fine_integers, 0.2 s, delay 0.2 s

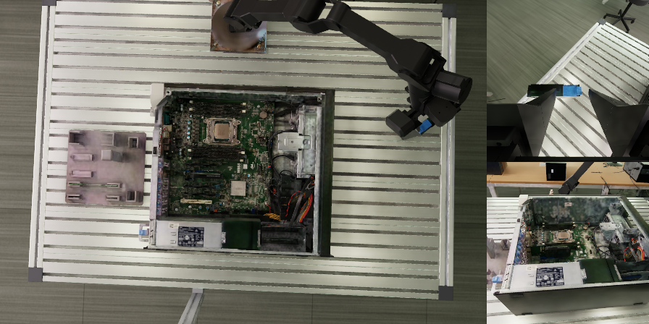R 338 439 186, 49 33 -81, 56 -83 0, 51. Camera 467 -20 1399, -5 0 -100, 6 100 0
33819,43918,18551,-26996,-8264,-8774,5142

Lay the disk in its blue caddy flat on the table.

34383,44232,17990,-26968,-8355,-8775,5206
